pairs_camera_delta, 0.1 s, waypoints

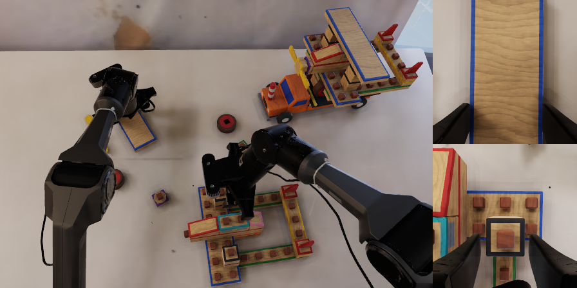R 21 108 800, -34 50 80, -16 -87 47, 43. L -239 -83 982, -18 20 96, 85 -46 25, 63. Camera 845, 0 -48 -88

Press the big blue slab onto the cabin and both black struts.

R: position x=+10 y=-23 z=-22 rotation rx=+0.0 ry=-0.1 rz=+0.5 grip=+3 | L: position x=+10 y=-10 z=-18 rotation rx=+0.0 ry=-0.4 rz=+0.1 grip=-40
